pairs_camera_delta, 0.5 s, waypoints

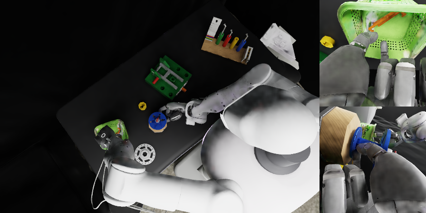R 2 72 1155, -71 67 22, 44 66 -61, 0, tips -36 -92 188, -35 -96 188, -22 -78 94, -2 -80 88, 17 -86 79. L -239 143 1133, 1 20 98, -92 -37 9, 13, tips -48 85 188, -47 105 188, -27 82 91, -7 83 86, 12 89 76. Camera 1208, -1 -20 -98

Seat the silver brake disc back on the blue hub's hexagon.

R: position x=+0 y=+0 z=+0 rotation rx=+0.0 ry=+0.1 rz=+0.0 thumb thumb_x=+0 thumb_y=+0 thumb_z=+0 | L: position x=+39 y=+6 z=-93 rotation rx=+0.0 ry=+2.1 rz=+10.5 grip=+37 thumb thumb_x=-6 thumb_y=-13 thumb_z=+4 index index_x=-6 index_y=+17 index_z=+5
